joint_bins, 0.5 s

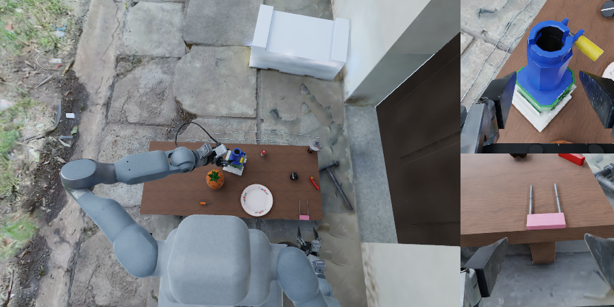R joints 43 -60 -138 97 36 34 -8, 118 -421 187, 87 -1 -50, -1 -100 -1, 75. L joints -25 -40 83 -115 -82 23 -6, 441 -24 371, 32 -63 -71, -89 -46 1, 60. Camera 70 -38 1529, 31 1 -95, 3 -100 0

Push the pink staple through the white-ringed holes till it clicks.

135 127 128 126 127 123 127 192 128 128 128 128 128 128 128 152
